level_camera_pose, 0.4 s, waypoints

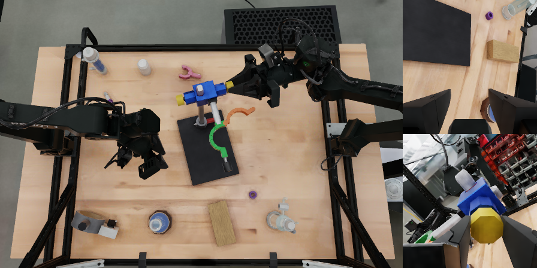R 69 640 257, -96 -1 -26, -21 60 77, 26. L -112 791 100, 52 78 -34, 24 -52 -82, 46. Camera 949, -1 98 21, 100 1 0
R517660314404499474479560577026 L472698275552578466524448418046

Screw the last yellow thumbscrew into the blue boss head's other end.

R517660314404500473494597522000 L472698275552578466524448418047
